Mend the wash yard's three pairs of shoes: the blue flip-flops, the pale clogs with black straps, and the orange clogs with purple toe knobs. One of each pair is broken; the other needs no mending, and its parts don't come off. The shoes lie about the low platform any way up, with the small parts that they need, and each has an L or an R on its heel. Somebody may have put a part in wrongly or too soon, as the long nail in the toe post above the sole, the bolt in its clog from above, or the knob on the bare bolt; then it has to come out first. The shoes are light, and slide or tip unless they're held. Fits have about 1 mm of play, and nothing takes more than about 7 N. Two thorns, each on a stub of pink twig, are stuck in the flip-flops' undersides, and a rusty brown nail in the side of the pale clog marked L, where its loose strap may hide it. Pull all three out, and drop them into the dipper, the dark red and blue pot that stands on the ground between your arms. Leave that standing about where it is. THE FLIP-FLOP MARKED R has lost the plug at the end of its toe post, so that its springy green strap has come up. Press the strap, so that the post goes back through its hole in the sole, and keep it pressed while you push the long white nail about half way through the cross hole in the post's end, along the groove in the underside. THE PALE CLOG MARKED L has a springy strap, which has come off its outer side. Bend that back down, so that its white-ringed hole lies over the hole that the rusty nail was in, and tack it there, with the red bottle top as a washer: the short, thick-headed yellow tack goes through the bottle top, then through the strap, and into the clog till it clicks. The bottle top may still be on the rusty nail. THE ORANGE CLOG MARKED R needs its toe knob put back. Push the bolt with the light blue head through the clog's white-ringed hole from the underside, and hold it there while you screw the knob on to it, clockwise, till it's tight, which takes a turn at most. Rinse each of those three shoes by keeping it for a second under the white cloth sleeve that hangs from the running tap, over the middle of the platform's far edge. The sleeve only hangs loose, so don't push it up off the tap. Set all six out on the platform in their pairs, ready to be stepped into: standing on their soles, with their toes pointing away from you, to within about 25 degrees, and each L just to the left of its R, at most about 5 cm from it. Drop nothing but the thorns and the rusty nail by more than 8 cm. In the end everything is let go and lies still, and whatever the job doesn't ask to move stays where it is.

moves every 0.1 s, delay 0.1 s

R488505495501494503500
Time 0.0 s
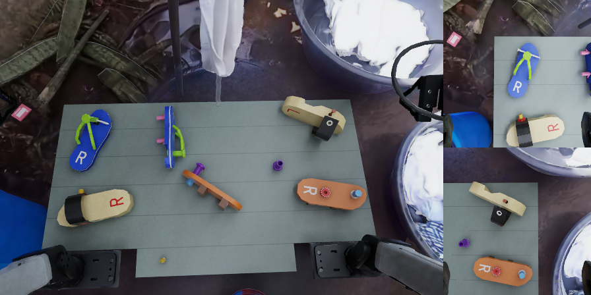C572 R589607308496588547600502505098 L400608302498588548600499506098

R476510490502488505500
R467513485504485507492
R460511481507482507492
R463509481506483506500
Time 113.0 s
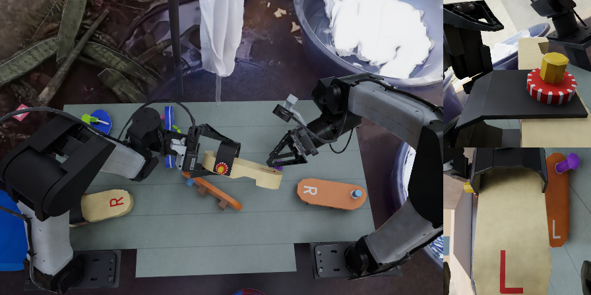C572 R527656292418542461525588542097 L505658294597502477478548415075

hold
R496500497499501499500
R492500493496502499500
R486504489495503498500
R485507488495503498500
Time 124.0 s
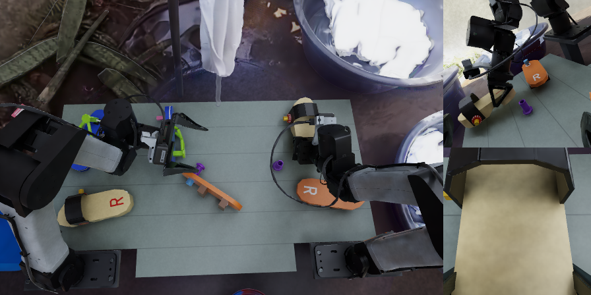C572 R562690319494573569600503505070 L489658298597502477479548415097

R516517493499504495490
R516519490498504495490
R517518489497504495490
R517518488497504494490
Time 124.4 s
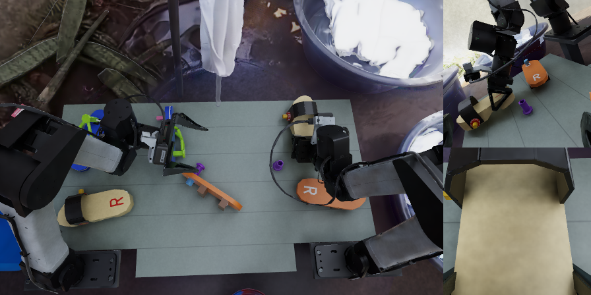C572 R561693321494571571600504505070 L489658298597502477479548415097

R517517488497504494490
R517514487497504495490
R517511486496504495490
R516508487497504495490
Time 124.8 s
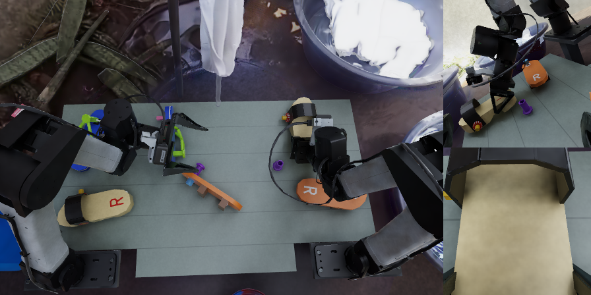C572 R562695321494571571600503505070 L489658298597502477479548415097

R516508488497503495490
R516508488497503495490
R516508488497503495490
R514507490497503496490
R510504494498503497490
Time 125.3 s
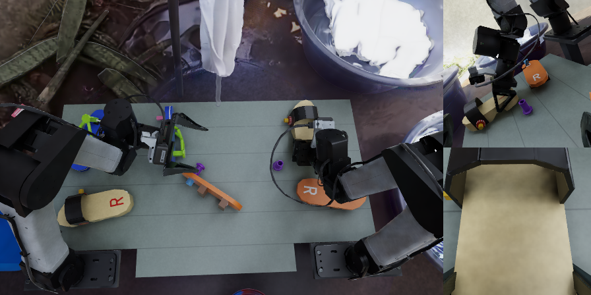C572 R564696319497572569600501503070 L489658298597502477479548415097

R505502497
R503501498
R501501498
hold
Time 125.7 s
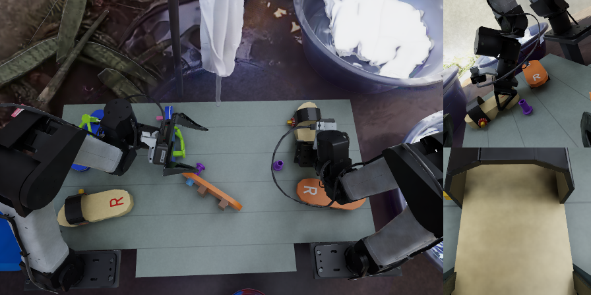C572 R565697319499572569600499502070 L489658298597502477479548415097

hold
R500500499500500500529 L495497510502495501500
R500500499500500500529 L490493519504490501500
R500501498500500500524 L484484529507487501500
R499501498 L480480534506485501500
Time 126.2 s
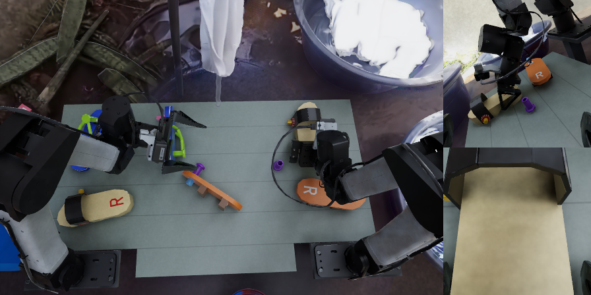C572 R566697319500572569600499501097 L487656302599503483483547413097

R499500499 L479478536507486501500
R497496499501500502500 L477476536506486501500
R495491499 L475475537506485502500
R493487499502500503500 L475475536505485502500
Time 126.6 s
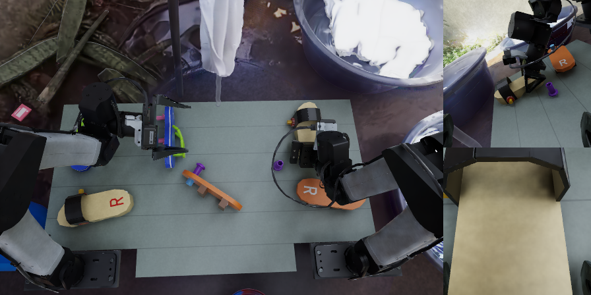C572 R566697318500573569600498501097 L480650311600506499496547412097

R495482495503500503500 L474475536506485502500
R495482488 L473476536505485502500
R495483485 L473477535504485502500
R492480483 L472475534503486502500
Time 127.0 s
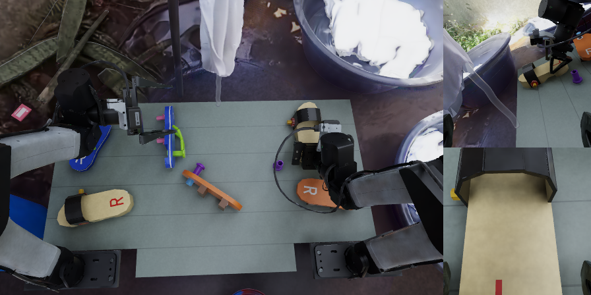C572 R566691315500572570600500501097 L471643321598509515509548413097

R491478479501499502500 L470474533502486502500
R491480483 L475477528503488502500
R480478491504495503500 L480483520503492501500
R469479495503491503500 L485490513501494501500
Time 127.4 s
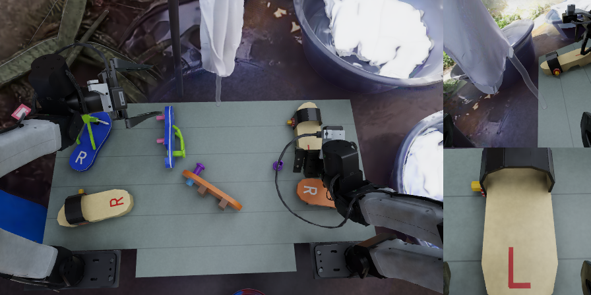C572 R563684309497571570600500504097 L463637328596511527519548414097

R467480496503490503500 L486493509499496501500
R462485497502488503500 L490493508500497501500
R456488497501485503500 L494491508503498500500
R457491496500486502500 L496491507504499500500
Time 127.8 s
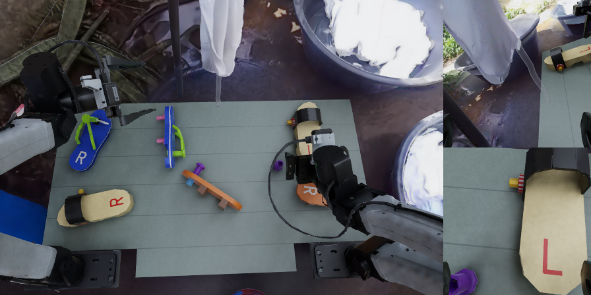C572 R553682305487571569598500518097 L460638329595513530521545413097

R455492494500484502500 L496493506
R452492492500483502500 L496493506
R455493492499483502500 L496493506
R454492491499483501500 L497494505
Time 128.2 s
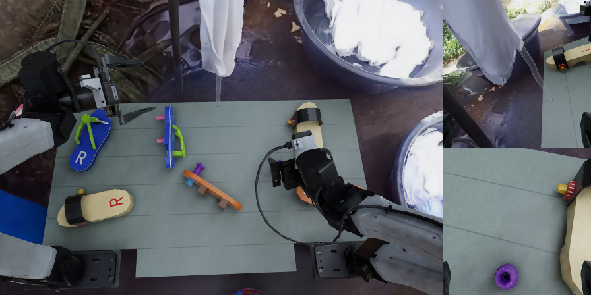C572 R541680302476571567594501533097 L460637330594512531522546414097

R452492489499481501500 L499497503
R451492489499481501500
R451492488499481501500
R449491487499480501500
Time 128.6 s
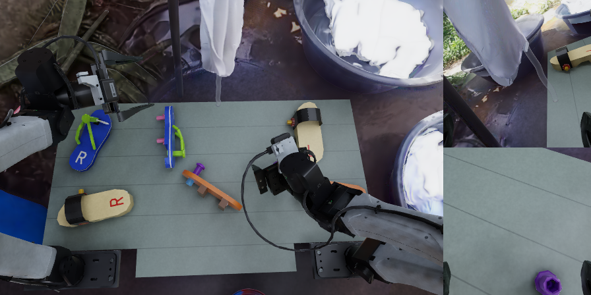C572 R528678299465571561587501549097 L460636331594512531522548415097

R451491487500480501500
R450491486500480501500
R449492485500479501500
R451492485500480501500
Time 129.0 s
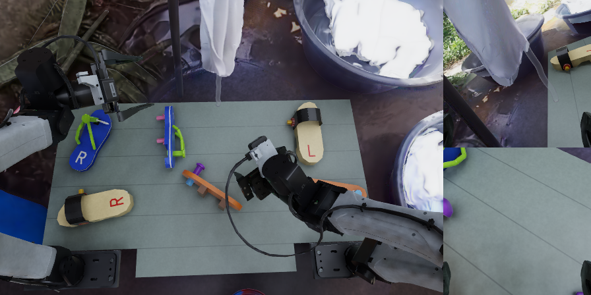C572 R515676295454571554577501564097 L460635331594512531522548415097

R450492484499479501500
R449492483499478501500
R451493483500479501500
R450493482500479501500
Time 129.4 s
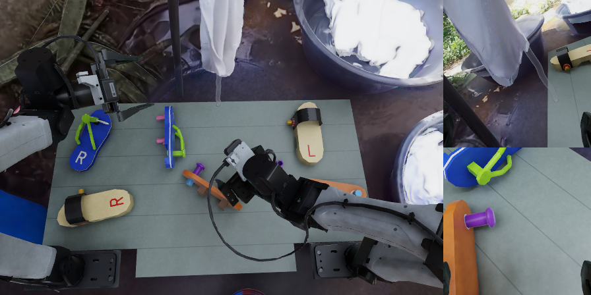C572 R502674292445570545565502576097 L460636331594512531522548415097

R449494481500478500500
R451494482500479501500
R451495481500478501500
R450496479499478501500
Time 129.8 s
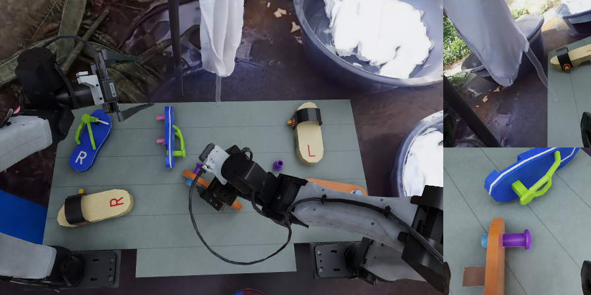C572 R489673289438570536550500586097 L460635331594512531522548415097

R452496479499478501500
R451497478499478501500
R450498478500477501500
R453499479500478501500
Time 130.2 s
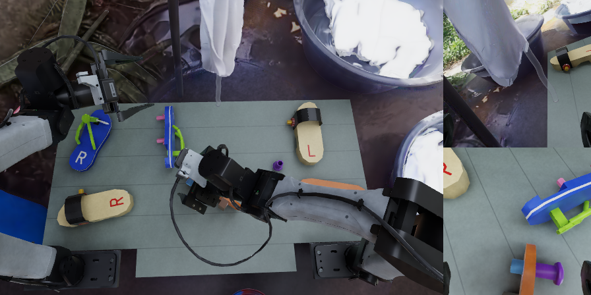C572 R476672285433570524534500594097 L460635331594512531522548415097

R453500478500478502500
R451501477500477502500
R454502477499478502500
R454504476499478501500
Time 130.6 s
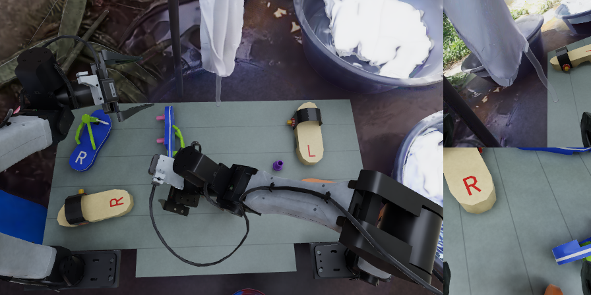C572 R462673282429570512517500599097 L460635331594512531522548415097

R453504476500477502500
R455504476500478502500
R455507475500478502500
R454510476499478502500
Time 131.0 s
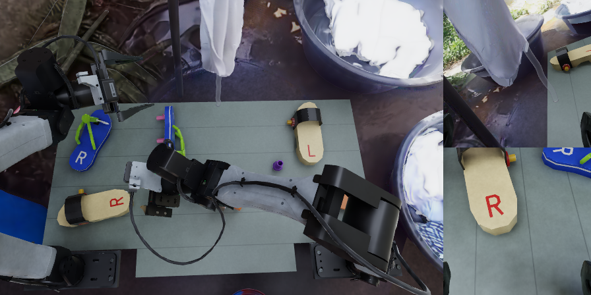C572 R450675278428570500499499600097 L460636331594512531522548415097

R456510477499480502500
R461514481500483501500
R465514484500487501500
R468515487500489501500
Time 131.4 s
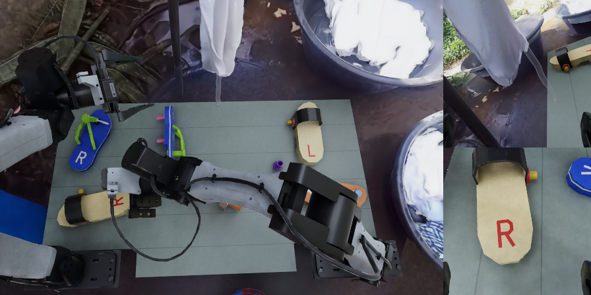C572 R438678276429570491486498599097 L460636331594512531522548415097

R474514487500491500500
R482515488499493500500
R488515487498494500500
R491515487497495499500
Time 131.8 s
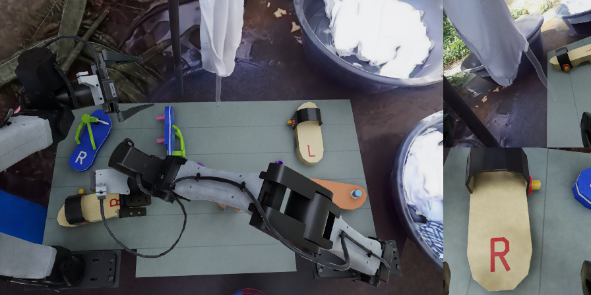C572 R433682276430571490483497598097 L460636331594512531522548415097

R492514487497495499500
R492513487498495499500
R492513487498495499500
R492514487497495499500
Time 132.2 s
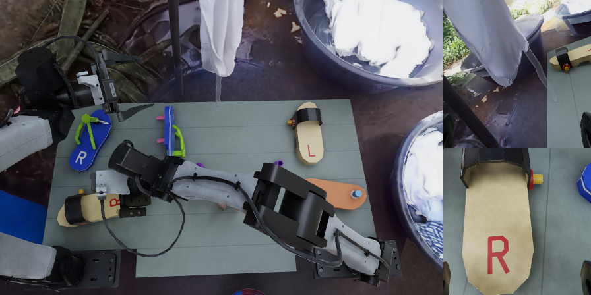C572 R433685277431572489482498598097 L460636331594512531522548415097

R493513487497495499500
R494510487498495500500
R494507487498495500500
R494505487498495501500
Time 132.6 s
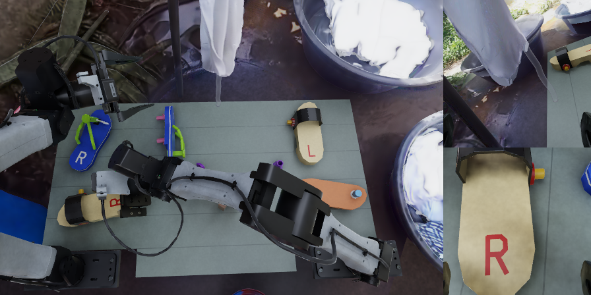C572 R433687277432572489482499598097 L460636331594512531522548415097

R494505487498496501500
R494505487498496501500
R494504489498496501500
R495502492499497501500
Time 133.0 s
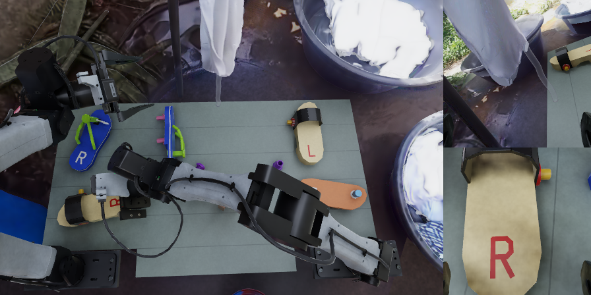C572 R432688274432572486480500598097 L460636331594512531522548415097

R497500497
hold
hold
hold
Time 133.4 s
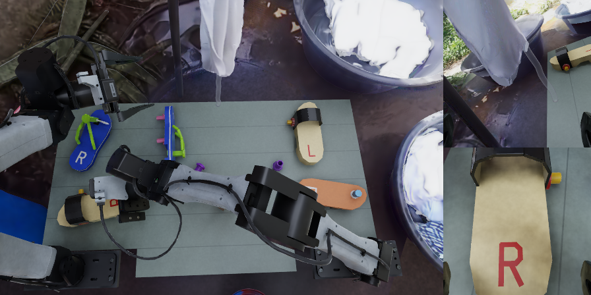C572 R431688273432571484478500598097 L460636331594512531522548415097

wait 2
R494504498
R488509494
R486514492500500500500
R488516491
R490514495
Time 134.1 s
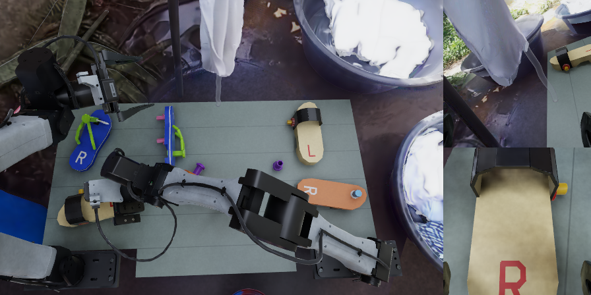C572 R426692270431571483476500597097 L460636331594512531522548415097

R492510498500502500500
R494506501
R495505501
R495506501
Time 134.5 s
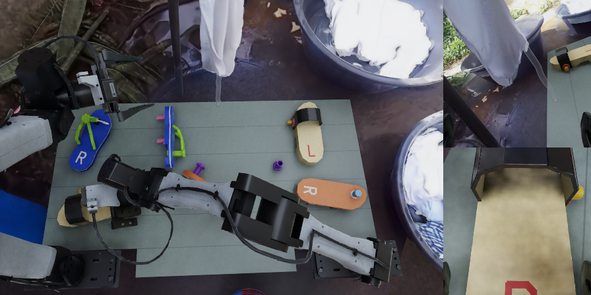C572 R424694269431570483475499597097 L460636331594512531522548415097

R495508501
R496509501499502498500
R497509501499502498500
R499507501499502498500
